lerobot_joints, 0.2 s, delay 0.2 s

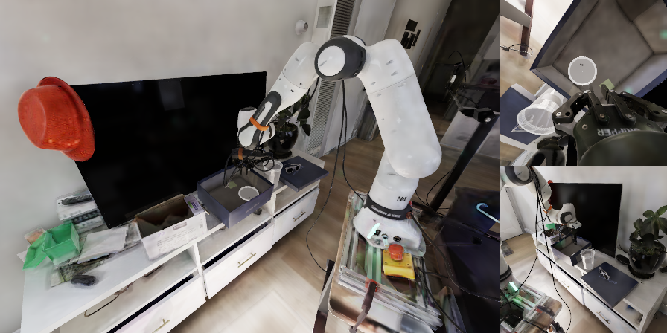R joints -1 33 -5 -116 3 153 55, 609 -70 156, 6 -2 -100, 89 46 4, 26. Camera 147 682 742, 42 -74 -53, -86 -51 3
{"j1.pos": -1.2, "j2.pos": 33.2, "j3.pos": -5.3, "j4.pos": -115.7, "j5.pos": 2.8, "j6.pos": 153.5, "j7.pos": 54.6, "grip.pos": 30}

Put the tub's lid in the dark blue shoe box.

{"j1.pos": 3.1, "j2.pos": 38.9, "j3.pos": -8.9, "j4.pos": -112.2, "j5.pos": 7.8, "j6.pos": 157.3, "j7.pos": 71.0, "grip.pos": 30}
